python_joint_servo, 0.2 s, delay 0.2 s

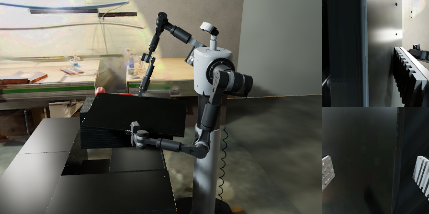R joints 31 66 -48 -108 85 29 100, 458 -275 375, 37 29 -88, -17 -91 -38, 79. L joints -101 -91 113 -83 -89 57 -1, 531 40 250, 17 -99 -3, -7 -4 100, 32. Camera 534 1775 1031, -10 -93 -34, -99 11 0
right.servo_j([0.542, 1.155, -0.831, -1.892, 1.491, 0.502, 1.737])
right.gripper.move(0.079)
left.servo_j([-1.757, -1.595, 1.975, -1.452, -1.547, 0.997, -0.013])
left.gripper.move(0.032)

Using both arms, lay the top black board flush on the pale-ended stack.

right.servo_j([0.472, 1.203, -0.821, -1.844, 1.432, 0.501, 1.791])
right.gripper.move(0.080)
left.gripper.move(0.000)
